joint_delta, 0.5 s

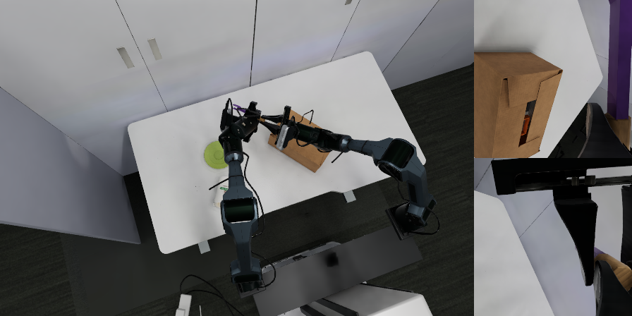R joints 34 124 -75 -19 -38 -31, 468 74 303, 67 72 -17, 61 -41 67, 15. L joints -14 115 -89 -47 38 -34, 491 93 294, 43 -57 -70, 61 -38 69, 27. Camera 48 321 1455, 26 -9 -96, -32 -95 0

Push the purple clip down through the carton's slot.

R491489502513513490485 L507485503493584570527
